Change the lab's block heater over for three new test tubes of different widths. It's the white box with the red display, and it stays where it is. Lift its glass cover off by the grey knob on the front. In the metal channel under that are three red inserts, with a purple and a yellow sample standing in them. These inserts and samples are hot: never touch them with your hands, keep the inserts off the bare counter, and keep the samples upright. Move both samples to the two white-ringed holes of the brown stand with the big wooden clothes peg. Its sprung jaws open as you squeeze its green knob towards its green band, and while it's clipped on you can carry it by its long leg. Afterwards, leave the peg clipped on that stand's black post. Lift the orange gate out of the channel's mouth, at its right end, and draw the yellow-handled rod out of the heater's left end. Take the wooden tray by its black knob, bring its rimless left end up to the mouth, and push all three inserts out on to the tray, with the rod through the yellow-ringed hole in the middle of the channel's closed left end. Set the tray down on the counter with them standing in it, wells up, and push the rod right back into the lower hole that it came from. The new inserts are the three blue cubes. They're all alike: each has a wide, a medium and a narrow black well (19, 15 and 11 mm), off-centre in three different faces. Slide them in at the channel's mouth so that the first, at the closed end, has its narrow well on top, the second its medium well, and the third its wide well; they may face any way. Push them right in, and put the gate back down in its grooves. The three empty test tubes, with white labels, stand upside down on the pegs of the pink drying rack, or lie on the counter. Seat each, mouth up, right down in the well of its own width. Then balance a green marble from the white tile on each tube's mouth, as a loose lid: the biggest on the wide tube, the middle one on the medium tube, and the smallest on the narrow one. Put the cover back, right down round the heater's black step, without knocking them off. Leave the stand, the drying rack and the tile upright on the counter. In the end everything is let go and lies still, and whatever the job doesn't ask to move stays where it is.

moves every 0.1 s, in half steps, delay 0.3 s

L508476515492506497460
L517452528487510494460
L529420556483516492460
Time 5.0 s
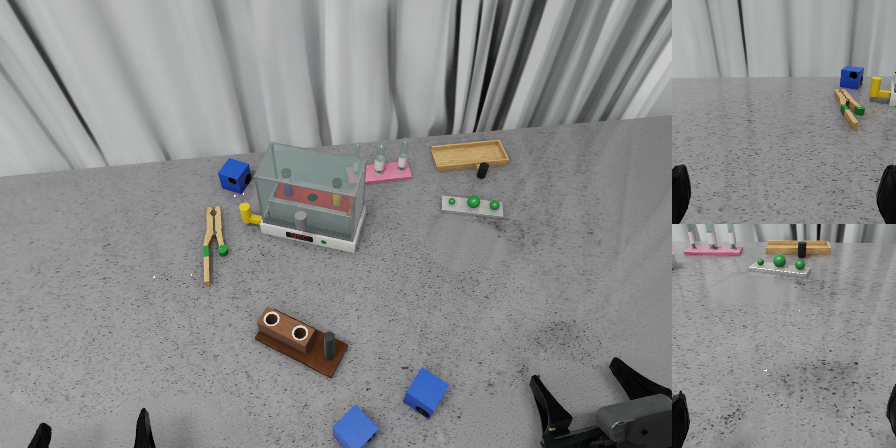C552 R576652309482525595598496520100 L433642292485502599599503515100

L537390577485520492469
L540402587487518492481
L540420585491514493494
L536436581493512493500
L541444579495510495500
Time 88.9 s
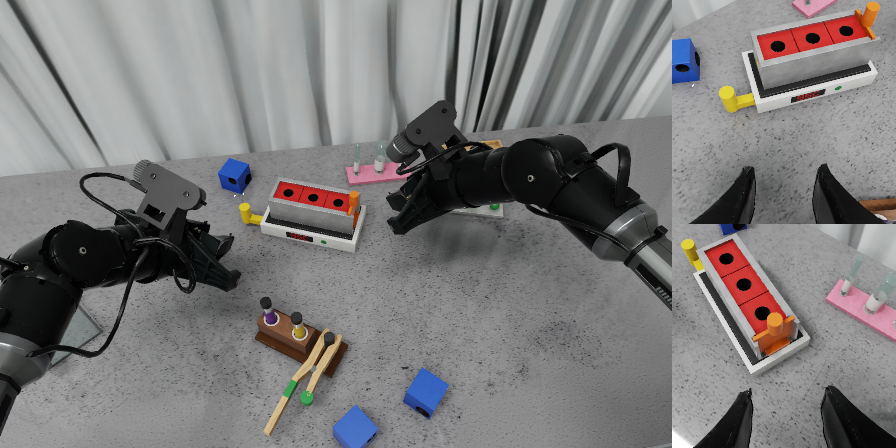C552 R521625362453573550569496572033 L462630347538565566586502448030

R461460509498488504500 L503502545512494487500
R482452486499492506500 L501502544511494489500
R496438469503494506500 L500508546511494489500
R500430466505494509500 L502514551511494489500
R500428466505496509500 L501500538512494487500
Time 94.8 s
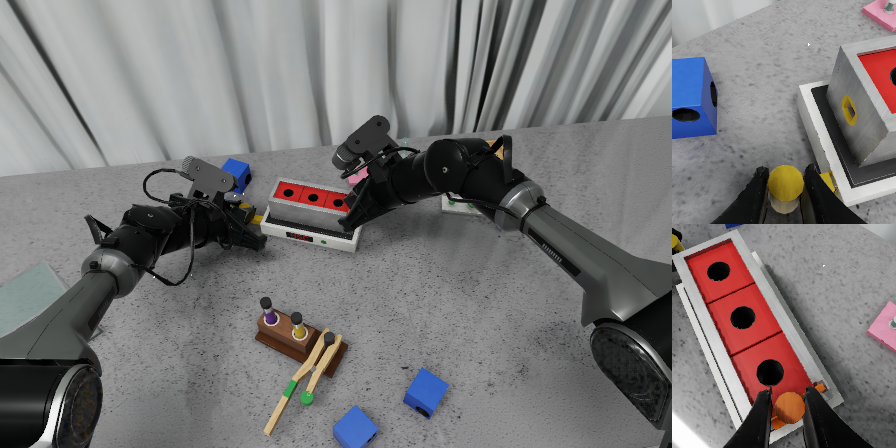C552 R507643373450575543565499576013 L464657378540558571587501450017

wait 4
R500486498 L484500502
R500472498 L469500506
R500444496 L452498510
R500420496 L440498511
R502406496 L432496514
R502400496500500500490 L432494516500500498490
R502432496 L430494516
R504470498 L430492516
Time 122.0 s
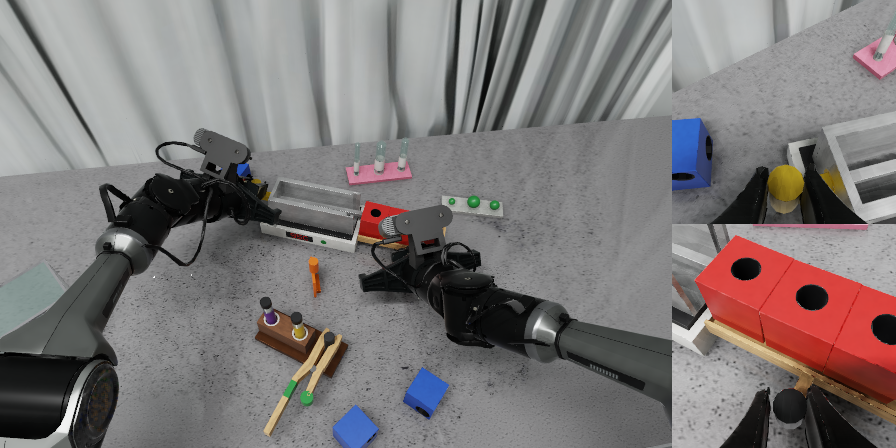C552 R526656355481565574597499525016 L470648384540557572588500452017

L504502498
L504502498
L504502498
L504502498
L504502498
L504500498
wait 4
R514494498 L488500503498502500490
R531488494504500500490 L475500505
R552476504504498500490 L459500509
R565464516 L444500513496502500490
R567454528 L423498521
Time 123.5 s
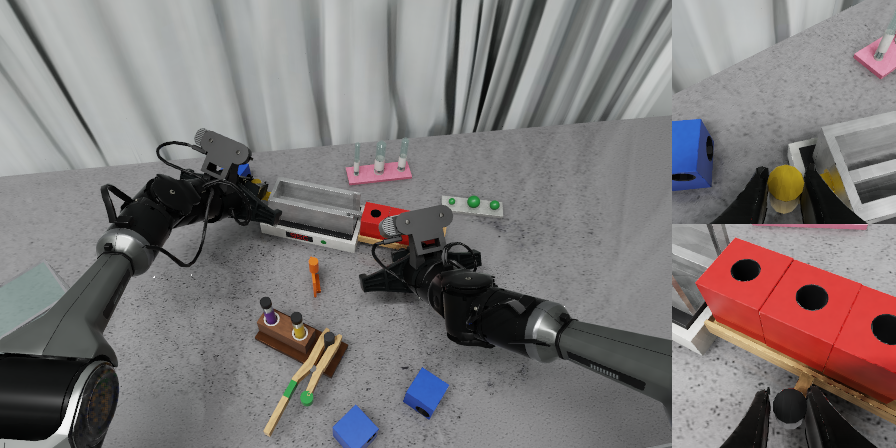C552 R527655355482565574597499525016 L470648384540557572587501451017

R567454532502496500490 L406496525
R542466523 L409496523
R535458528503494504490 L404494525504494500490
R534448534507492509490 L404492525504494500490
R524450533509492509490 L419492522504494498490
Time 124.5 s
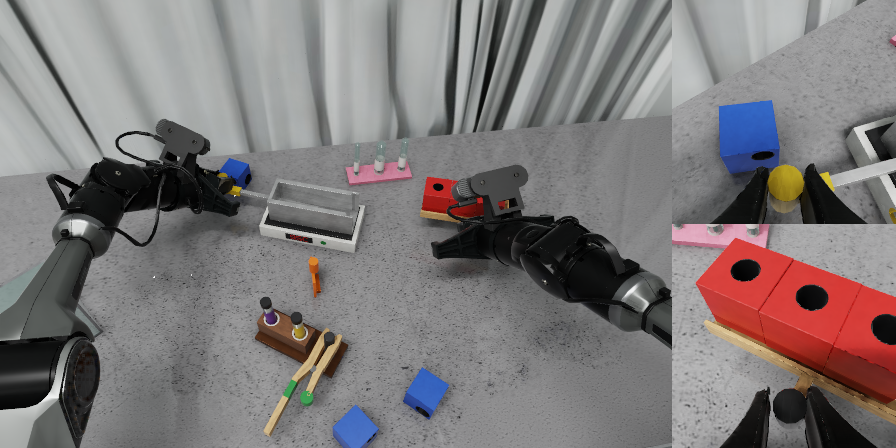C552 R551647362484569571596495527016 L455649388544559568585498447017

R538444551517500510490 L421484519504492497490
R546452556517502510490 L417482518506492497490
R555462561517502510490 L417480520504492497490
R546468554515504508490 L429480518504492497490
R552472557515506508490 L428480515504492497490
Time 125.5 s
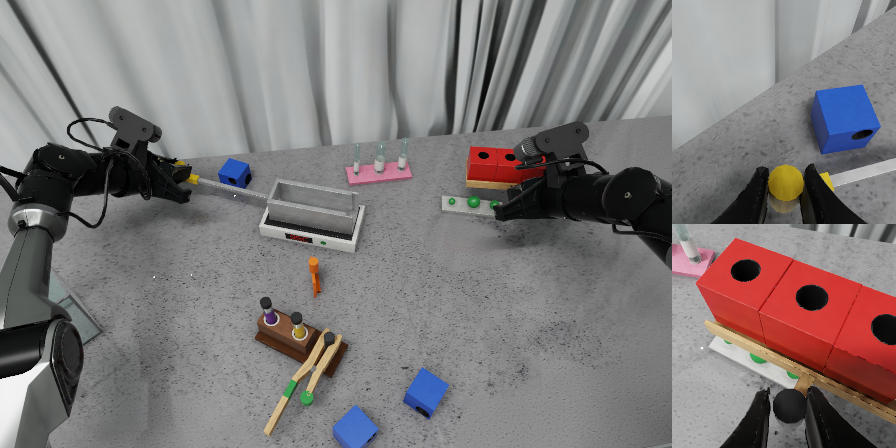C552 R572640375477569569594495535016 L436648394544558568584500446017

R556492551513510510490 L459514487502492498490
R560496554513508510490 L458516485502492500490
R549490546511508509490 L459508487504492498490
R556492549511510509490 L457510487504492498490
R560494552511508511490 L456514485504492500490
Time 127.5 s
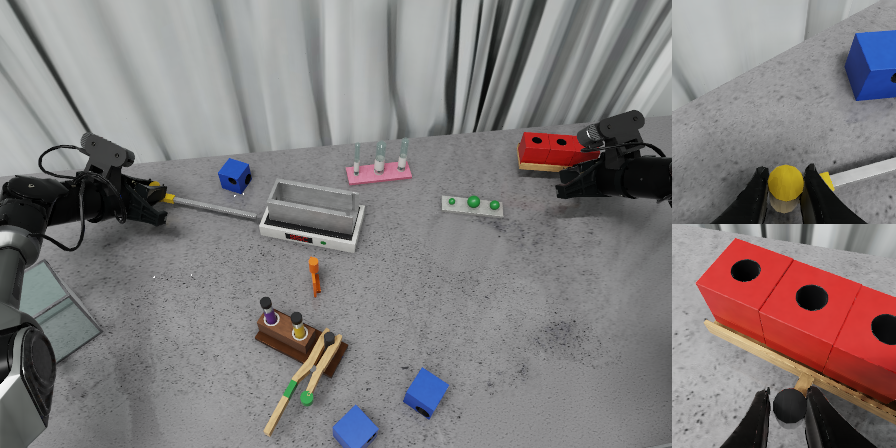C552 R599650393474566571593497536016 L426654388540558571587501450017

R500522500
R500536498
R498548496
R498542496
R498544496494498501490
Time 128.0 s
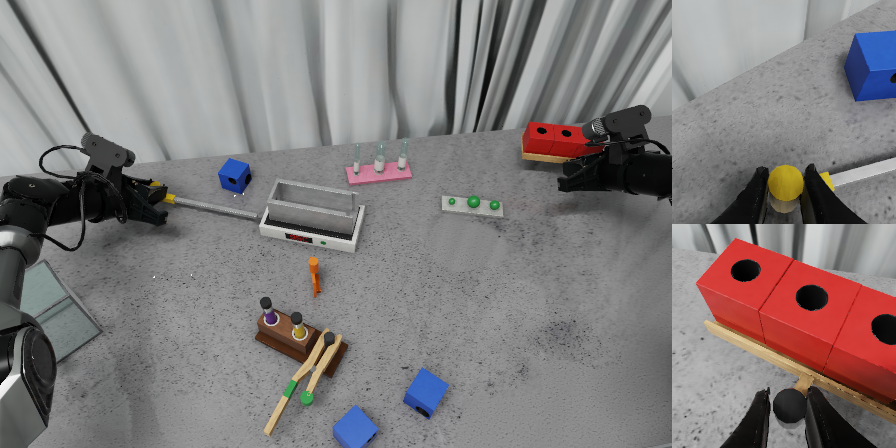C552 R600648394475562575594496534016 L427654388540558571587500450017

R497544496494498501490
R495546495494498501490
R495540493492498501490
R493540493492498503490
R491538493494496503490
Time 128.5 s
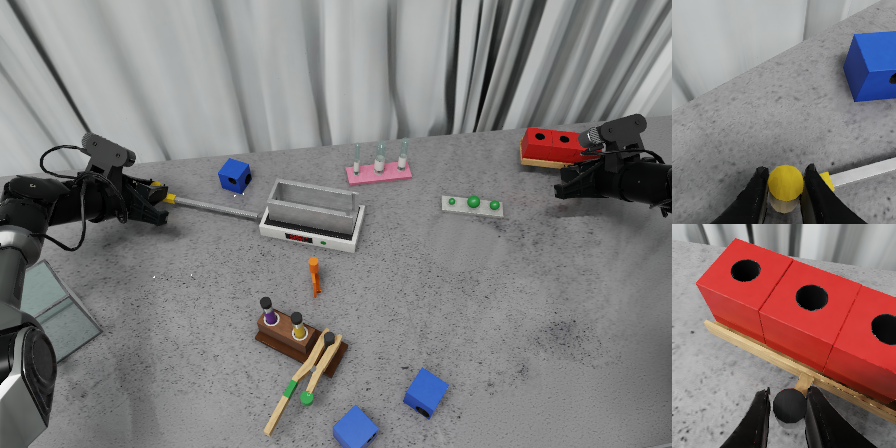C552 R600652395477561575594495533016 L427654388540558571587500450017

R491542493494496503490
R491544493494496503490
R491538491494496503490
R491530491494496503490
R489526491494496503490
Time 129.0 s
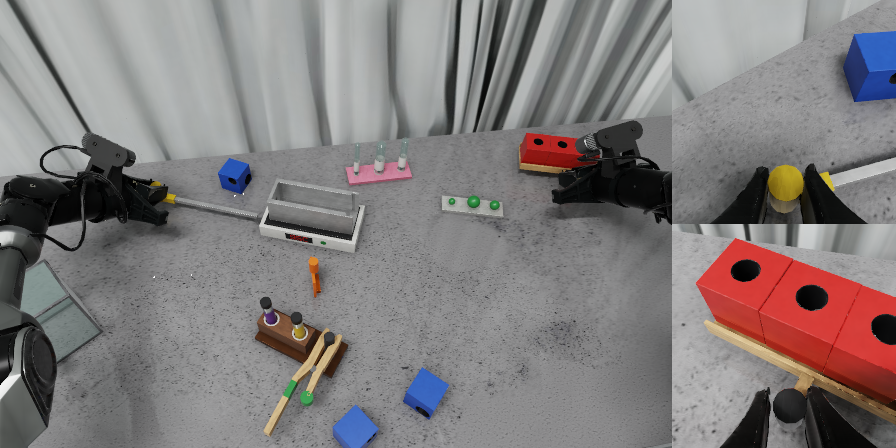C552 R601656395477562575594495533016 L427654388540558571587500450017

R489524491492496503490
R489524491492496503490
R487524490492494503490
R489522491494494501490
R489516493496496502490
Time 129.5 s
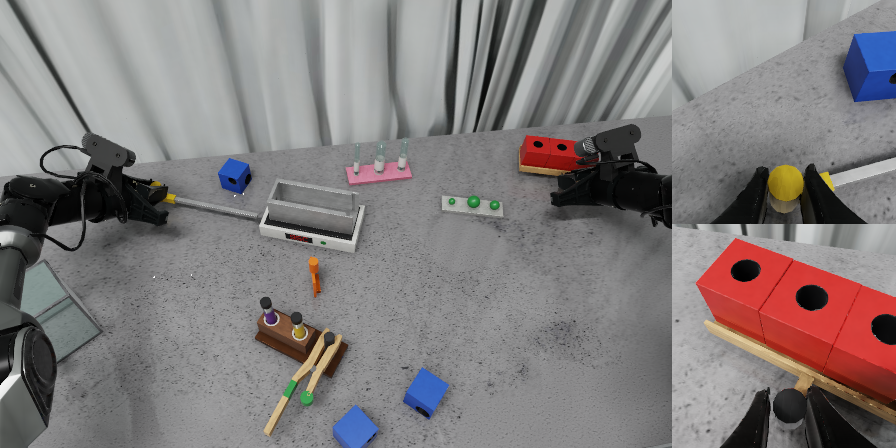C552 R601657395477562575595496532016 L427654388540558571587500450017

R491510495
R492502497
R494500499
R496500500
hold
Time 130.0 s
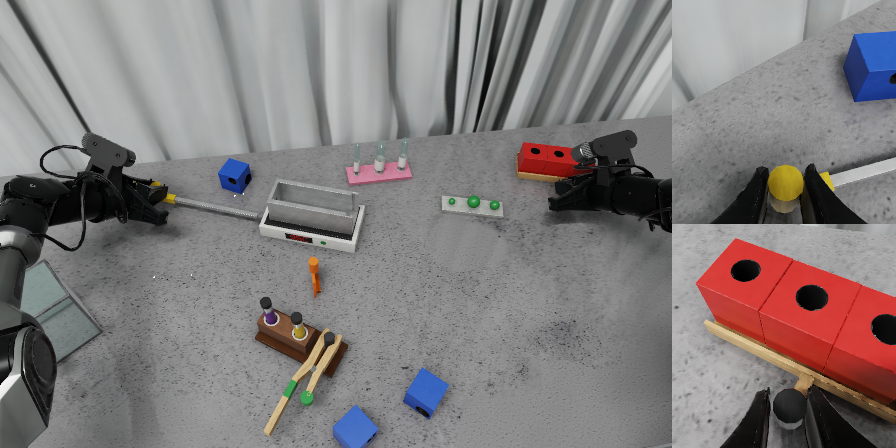C552 R600660394476563574594497533016 L427654388540558571587500450017

hold
hold
hold
hold
hold
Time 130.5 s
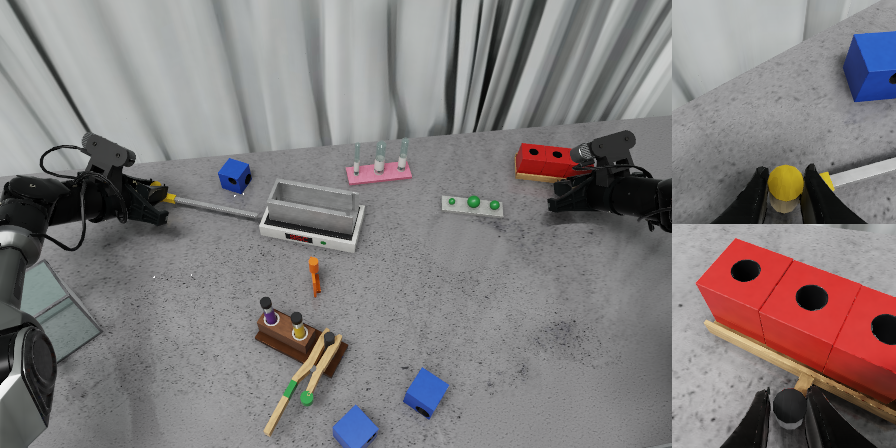C552 R600660394476564573594497534016 L427654388541558571587500450017

R500498500500500500514 L497504496
R500498500500500500514 L495508491500498500490
R500498500500500500510 L494514487
L490518485498496502490
R504484486 L487512490
R509470473 L487506494
R513458459 L488502497
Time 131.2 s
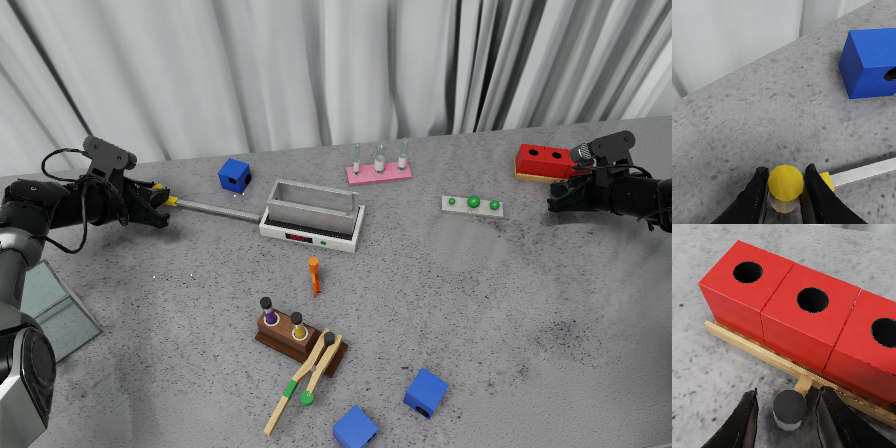C552 R600660394476564573594497534028 L427655387541558570587499450017

R520460448 L489502495
R492482449490500499534 L489502495
R464502451486500496534 L491502495
R440518450485500494520 L492502497
R430522449485498492500 L494502499
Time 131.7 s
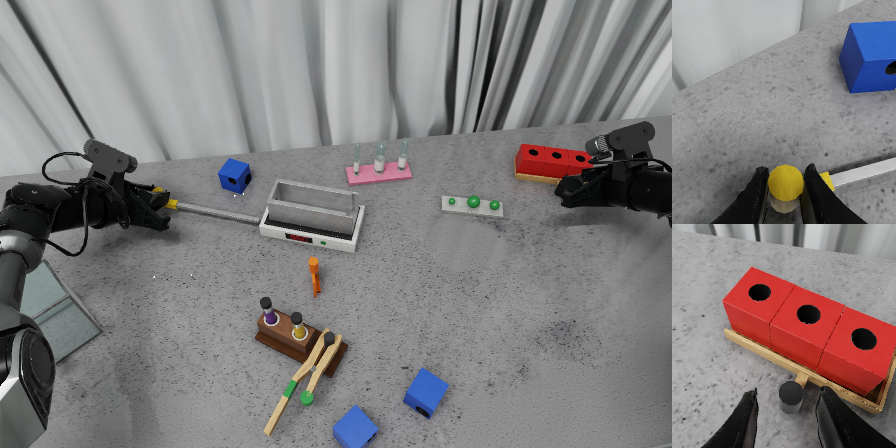C552 R601649388475562575594496534042 L427656386541558571587499451017

R435520452489500491500 L496502500
R445518453491502491500
R449518452493504489500
R452518450495504487500
R452516448497502488500
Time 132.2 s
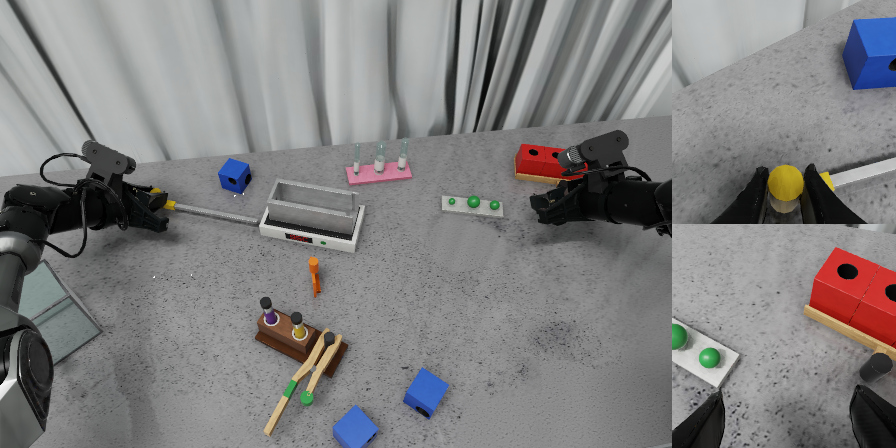C552 R584648377474568569592497539062 L426656386540558571587500451017

R456516448499502488500
R458514451501502488500
R462514449506502487500
R464512449509500489500
R464512451511500489500
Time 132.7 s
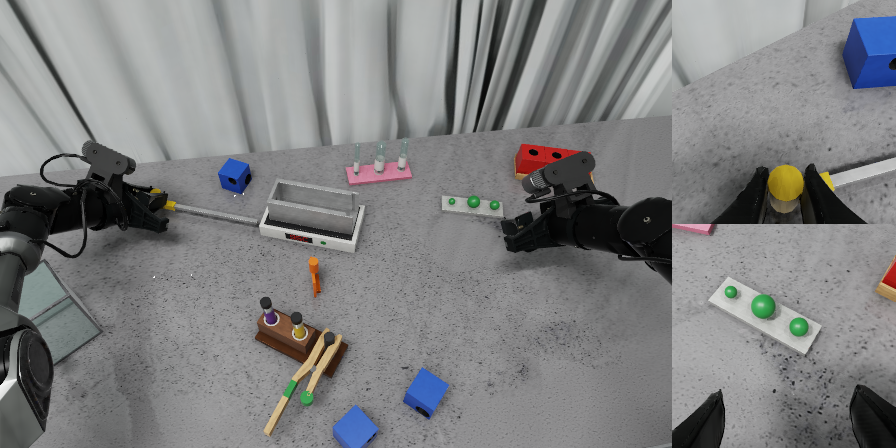C552 R570647364474570567591494541062 L426656386540558571587500451017

R464510451513498492500
R466508451515496492500
R466506451519494492500
R465504453521492496500
R463504453522488501500
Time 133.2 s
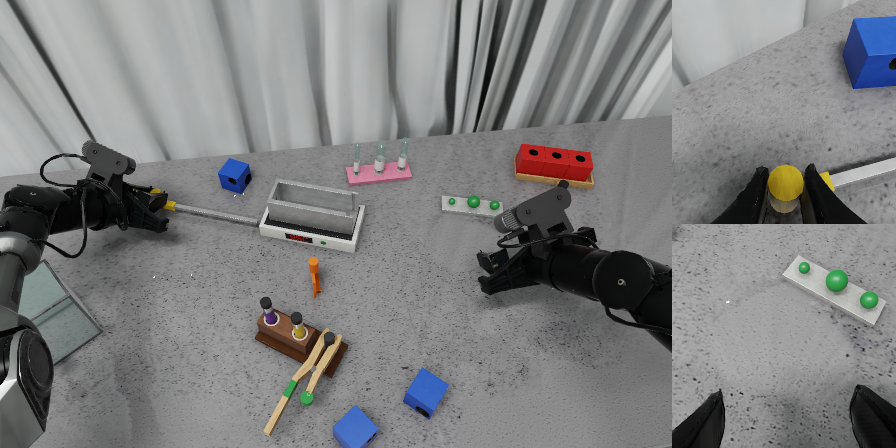C552 R559646348472568568589491545062 L426656386540558571587500451017

R461502453524486501500
R461504453524484505500
R461504453523484507500
R462504451523482509500
R462504449521480511500
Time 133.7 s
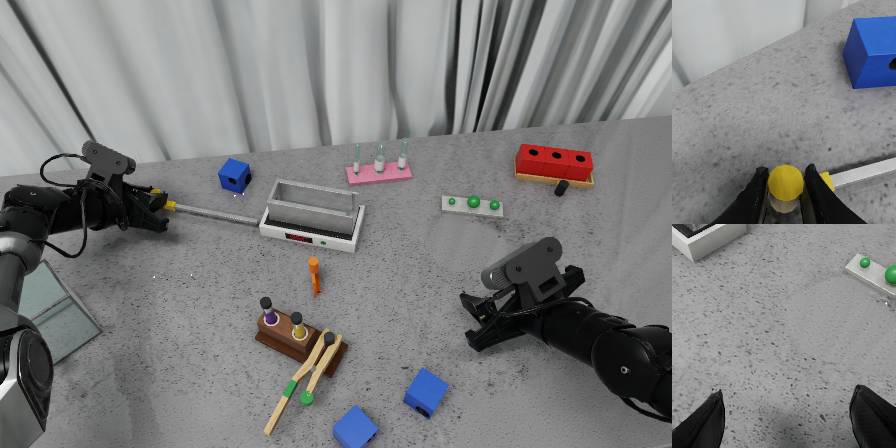C552 R550646332462560571584490553062 L426656386540558571587500451017

R464504447518480514500
R467506454516482514500
R470508452516480516500
R471508454514478514500
R475506461515478512500
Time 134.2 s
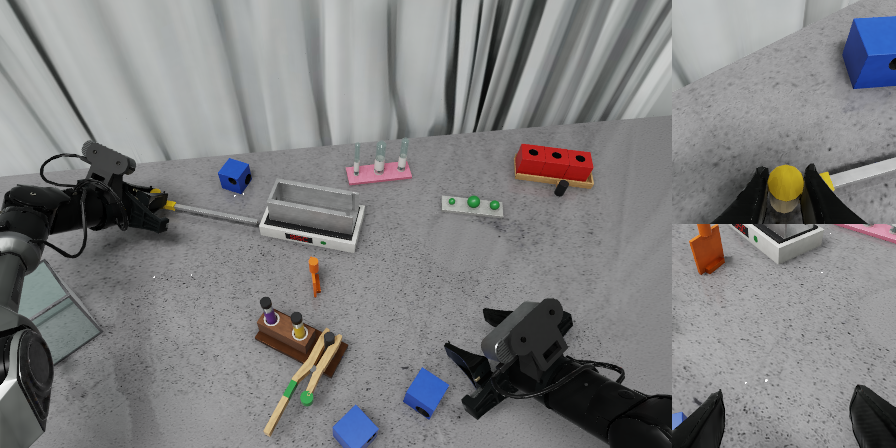C552 R542646318447550569576493564062 L426656386540558571587500451017

R480504481513484508500
R482502486513484508500
R480500485513484508500
R478500483511482507500
R478500485511482505500
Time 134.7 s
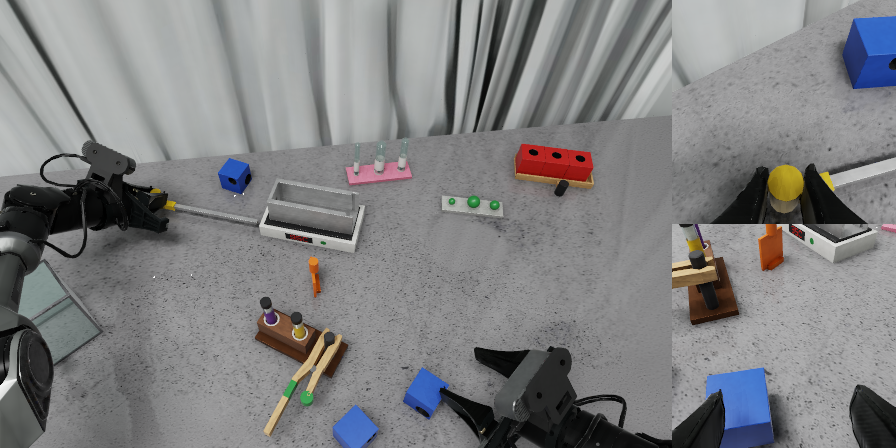C552 R539648306435543563569499572062 L426656386540558571587500451017

R477498487511484505500
R475498487509484505500
R474498485509484505500
R474498485507482505500
R474500483507482505500
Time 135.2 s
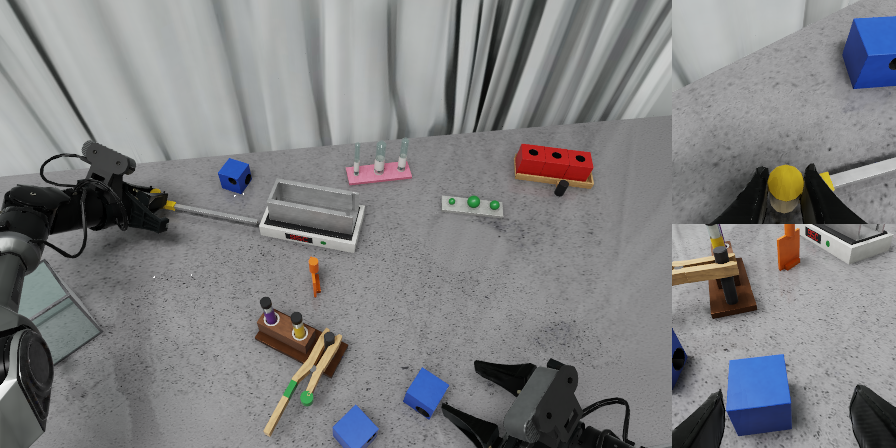C552 R539649302430539560566501575062 L426656386540558571587500451017

R475498487507484505500
R475498491508486503500
R476498495508486501500
R476498495508488501500
R478500495506488501500
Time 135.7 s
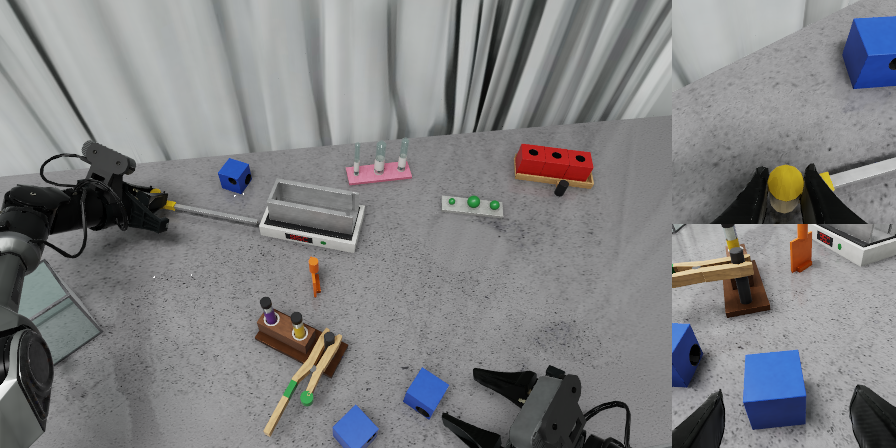C552 R538649300428536559563502577062 L426656386540558571587500451017

R478502495506488501500
R480498496504490500500
R484500496502492500500
R488498499
R492496499
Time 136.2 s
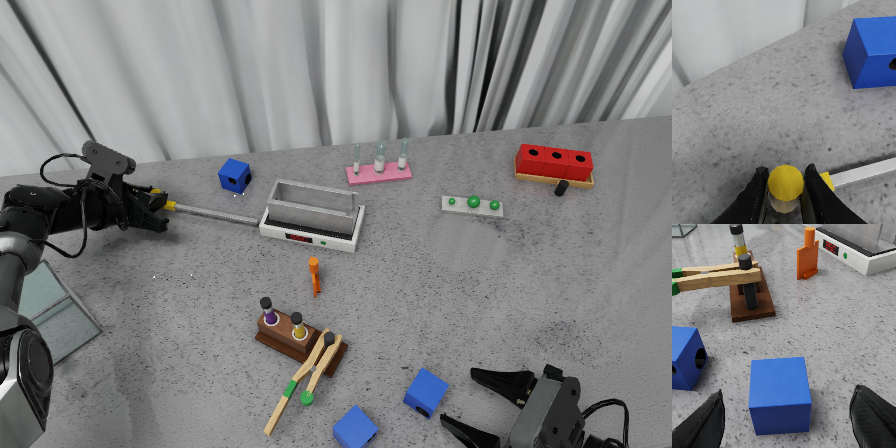C552 R537649300426534557561499579062 L426656386540558571587500451017

R496496500
hold
hold
hold
R493516509 L502500498
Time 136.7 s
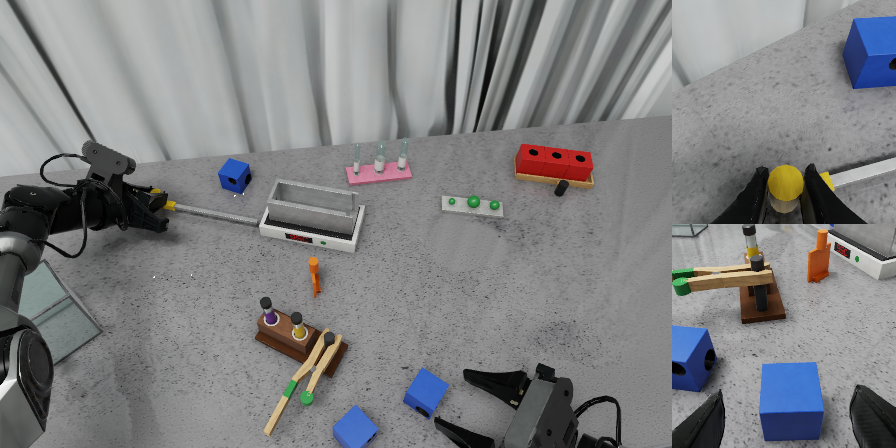C552 R535649299424534556559499581062 L426656386540558571587500451017

R486530514 L506500497
R484532514502502500500 L506500497502498500490
R488528515 L504500497
R490522513 L504500498
R491518511 L508500499
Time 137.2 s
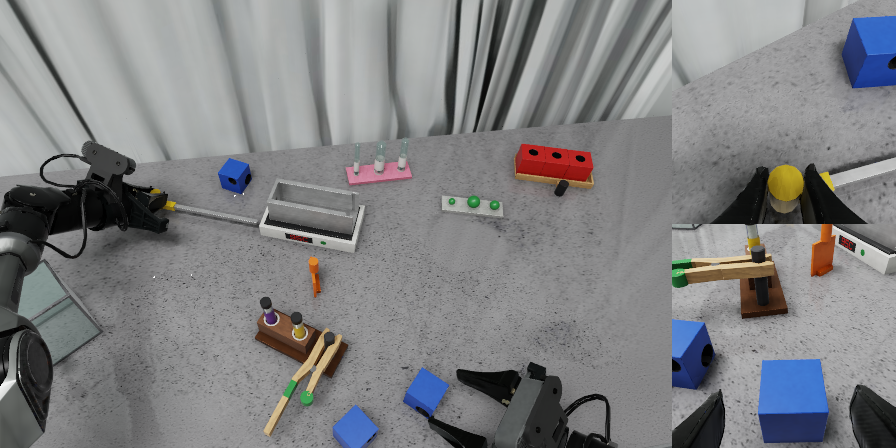C552 R533652300424535555558499581062 L426656385539558571588500452017

R491514507 L508500501
R493510505 L510500501
R496506503 L510502501
L512502499
L516502498
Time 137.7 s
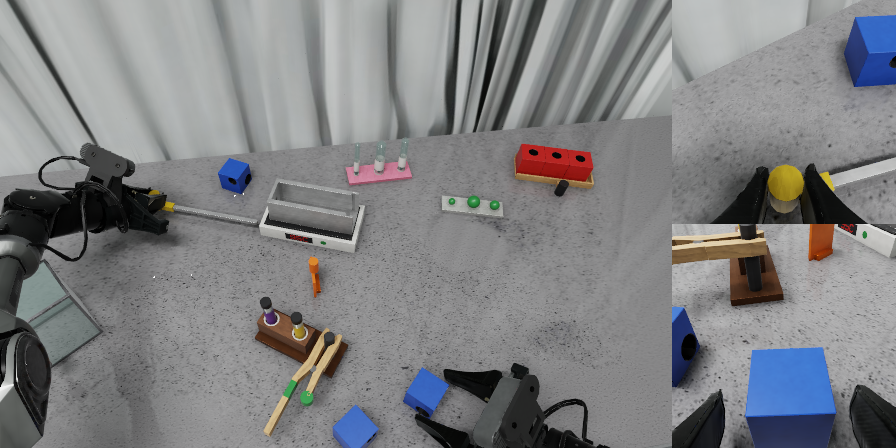C552 R531658303425536555559499581062 L426656385538558572588501453017

R502496500 L518502498
R502496498 L518500498
L514500500
L510500501
L508502501
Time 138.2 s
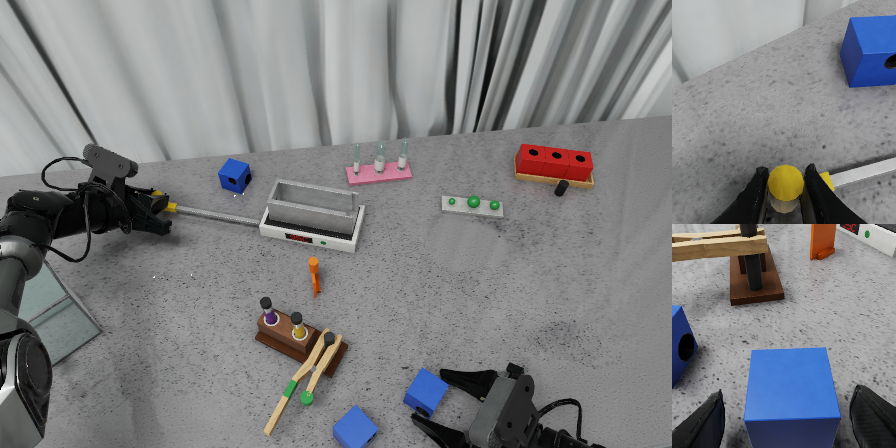C552 R530659303425536556559499581062 L428656384538558572588500453017

L508502501
L508502501
L506502501
L504502500
hold
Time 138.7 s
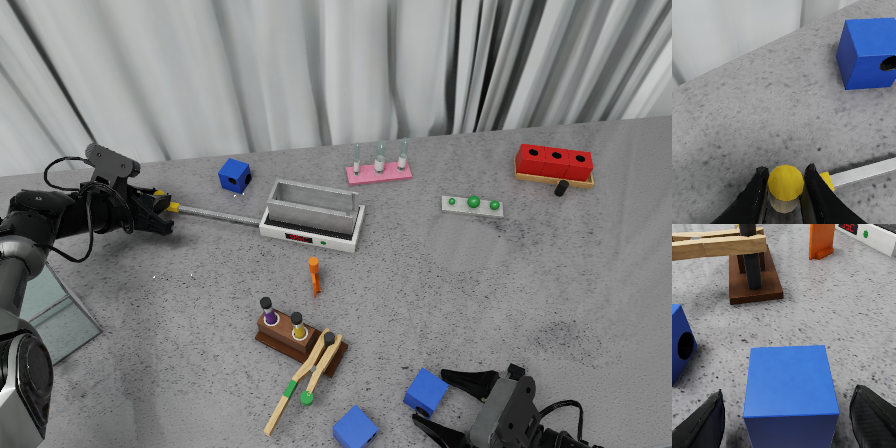C552 R530659303425535556559499581062 L428656384538558572588501453017

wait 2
L506502497498502500490
L511504495496504498490
L515504492496504498490
L519504490496506498490
L522506489496506498490
L517504490496506498490
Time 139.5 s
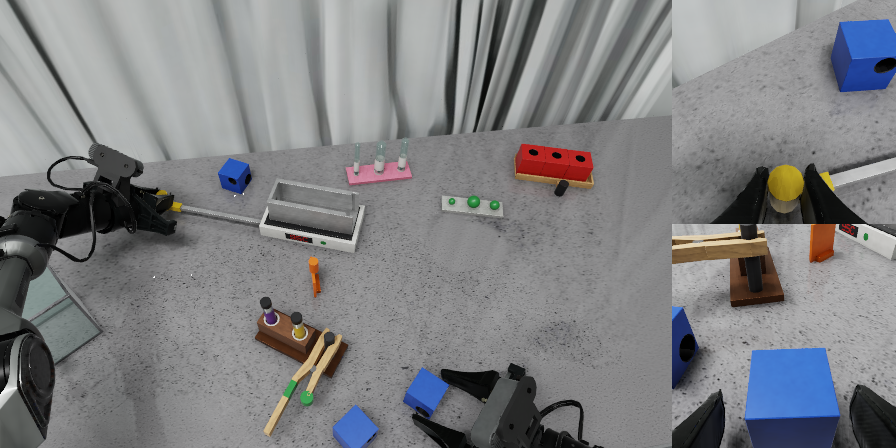C552 R530659303425535556559499581062 L429656385539558572588501452017

L519504490496506500490
L524502489496506500490
L528504487496506500490
L528504487498506500490
L528504487498506500490
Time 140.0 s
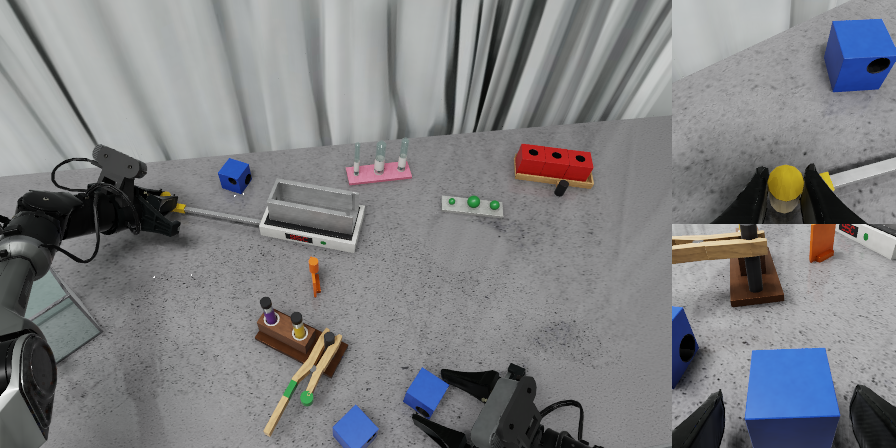C552 R530659303425535556559499581062 L431657384539558571588499452017

L528504487498506500490
L528504487498506500490
L528504487498506502490
L528504487498508502490
L526506489498508502490
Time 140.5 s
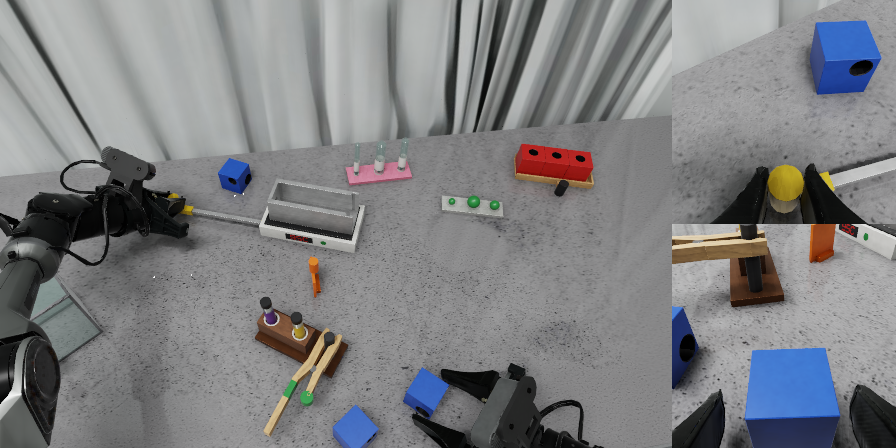C552 R530659303425535556559499581062 L435657383539558571588499452017

L526506489496506500490
L528508487496506500490
L528508487496506500490
L528508487498506502490
L526506487498506502490
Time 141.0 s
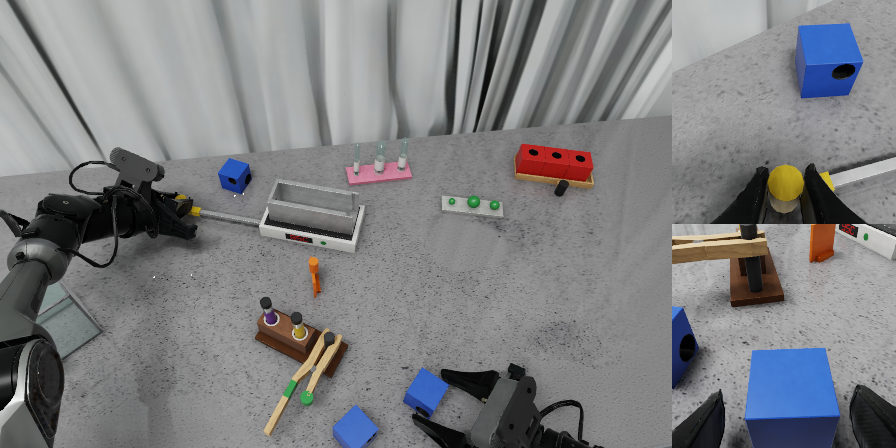C552 R530659303425535556559499581062 L438657382540558571588499452017

L526506487498506502490
L526506487498506502490
L526508487496506502490
L528510487496506502490
L526508489496506500490
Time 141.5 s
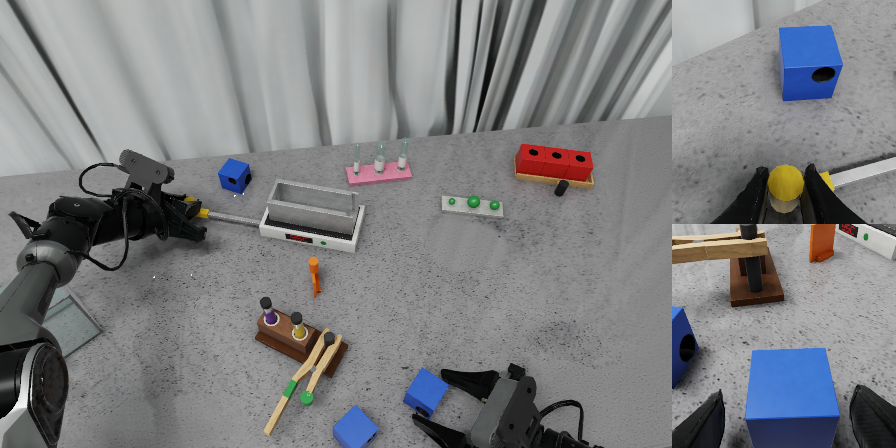C552 R530659303425535556559499581062 L442657381539558571588499452017

L524510489496506502490
L524510487498506502490
L526510487498506502490
L526510487498506502490
L524510489496508502490
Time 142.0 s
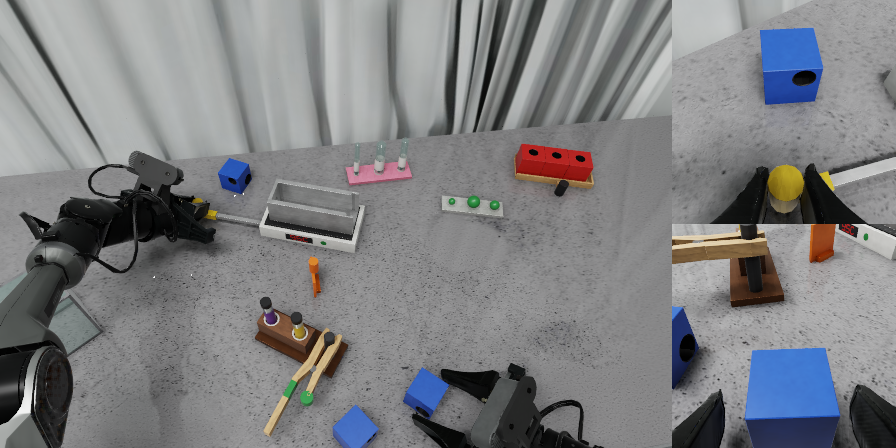C552 R530659303425535556559499581062 L445657381540558571588499452017

L524510489496508502490
L526510487496506502490
L526510487496506503490
L528510487498506504490
L524512487498506504490
